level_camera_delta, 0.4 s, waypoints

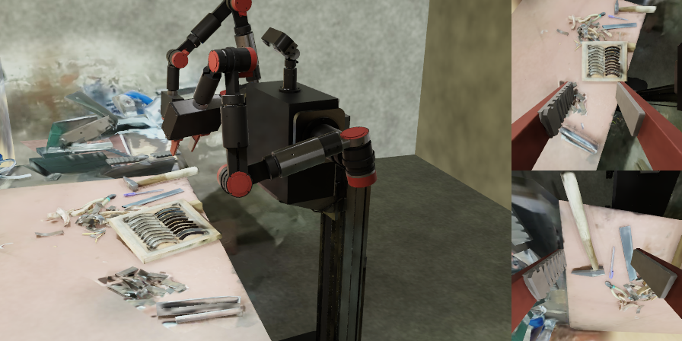R -308 636 2087, -8 100 -4, 41 0 -91, 70. L -184 466 1440, -34 82 45, 80 0 60, 44. Base. Head -9 49. Camera 814, 0 34 94, 100 0 0

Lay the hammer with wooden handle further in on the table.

R500500500 L500500500500500500498 B519500503 E500499
